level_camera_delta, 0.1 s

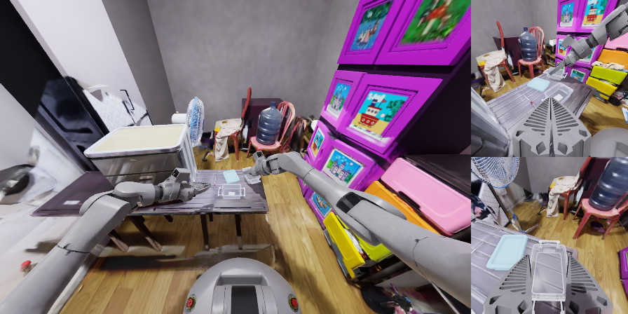R 101 608 675, -24 72 65, 94 0 34, 90. L -142 518 467, 60 53 61, 71 0 -70, 0. Base. Camera 658, 0 58 81, 100 0 0

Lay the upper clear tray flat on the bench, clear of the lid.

R500500500500500500489 L500500500 B500500500
